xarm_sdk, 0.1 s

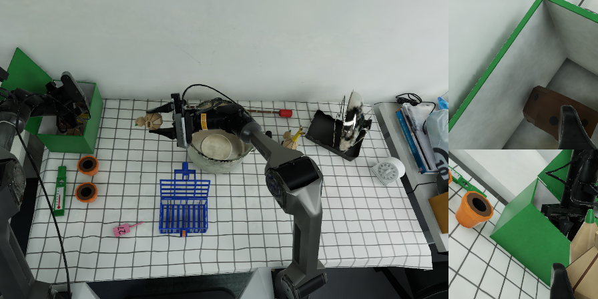R 428 58 192, 11 96 -25, 71 10 70, 46. L 558 286 80, 55 -34 -76, -79 -51 -35, 34. Camera -1 12 864, 44 -19 -88, -10 -98 16
right.set_servo_cartesian([427.7, 57.8, 192.5, 109.7, -42.1, 159.9])
right.set_gripper_position(391)
left.set_servo_cartesian([558.0, 286.1, 80.0, -155.5, -32.9, -71.2])
left.set_gripper_position(287)

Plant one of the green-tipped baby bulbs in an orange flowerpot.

right.set_servo_cartesian([427.7, 57.7, 192.4, 109.8, -42.0, 159.8])
right.set_gripper_position(2)
left.set_servo_cartesian([556.8, 286.3, 121.9, -154.4, -32.1, -71.7])
left.set_gripper_position(306)
